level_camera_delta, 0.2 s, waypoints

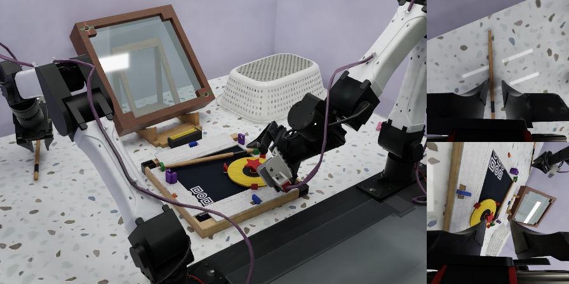R 95 553 872, -77 59 26, -55 -81 20, 59. L -441 623 1047, -15 78 61, 97 -2 26, 33. Camera 654, 0 51 86, 100 0 0

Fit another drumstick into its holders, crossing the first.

R501500500500500500501 L486478516509499505501
